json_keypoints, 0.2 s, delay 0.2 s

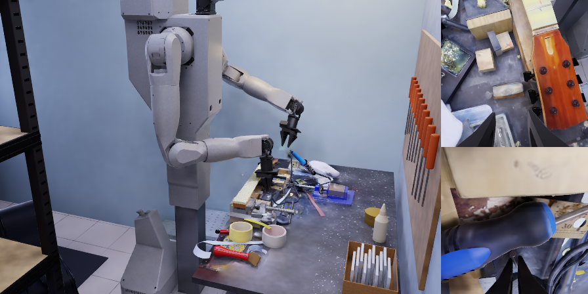R 386 32 50, 13 -17 -98, 99 3 13, 5. L 398 362 161, -14 -52 -85, -97 25 0, 30. Base. Camera 768 -1727 912, -31 89 -34, 94 33 0
{"right": {"points": [369.7, 53.1, 167.5, 373.3, 32.1, 48.8, 398.0, 32.8, 52.0]}, "left": {"points": [414.8, 424.2, 262.6, 374.1, 368.7, 161.2, 422.6, 356.0, 161.1]}, "base": [0.0, 0.0, 0.000]}

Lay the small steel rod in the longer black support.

{"right": {"points": [370.4, 54.4, 165.7, 367.6, 33.4, 46.0, 405.7, 34.6, 51.1]}, "left": {"points": [414.8, 424.4, 262.5, 374.1, 368.7, 161.1, 422.6, 356.0, 161.0]}}
